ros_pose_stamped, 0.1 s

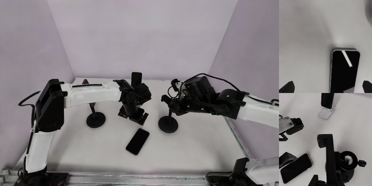R 260 -149 228, 62 42 -66, 47 -87 -11, 24. L 267 26 105, 19 -12 -97, -46 -89 2, 93. Camera -171 3 672, 75 0 -66, 1 -100 2
right_pose: {position: {x: 0.2603, y: -0.1490, z: 0.2283}, orientation: {x: -0.889, y: -0.201, z: -0.383, w: 0.149}}
right_gripper: {position: 0.0240}
left_pose: {position: {x: 0.2668, y: 0.0255, z: 0.1052}, orientation: {x: 0.966, y: -0.232, z: 0.110, w: 0.038}}
left_gripper: {position: 0.0934}

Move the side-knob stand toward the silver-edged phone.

right_pose: {position: {x: 0.2623, y: -0.1490, z: 0.2152}, orientation: {x: -0.886, y: -0.198, z: -0.392, w: 0.147}}
right_gripper: {position: 0.0001}
left_pose: {position: {x: 0.2669, y: 0.0254, z: 0.1019}, orientation: {x: 0.966, y: -0.233, z: 0.107, w: 0.034}}
left_gripper: {position: 0.0942}
